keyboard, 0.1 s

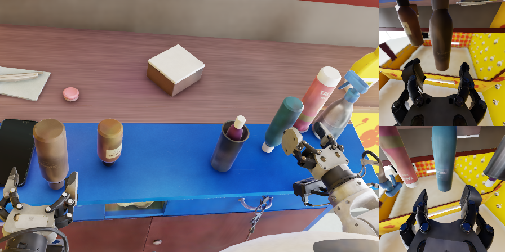R 357 568 512, -42 -2 91, -91 0 -42, 82. L -134 587 347, -1 -2 100, -100 -1 -1, 87. Camera 1588, 15 75 64, 98 -19 0

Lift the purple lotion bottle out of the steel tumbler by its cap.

R> r4 s2 i2 q1 l4 x14
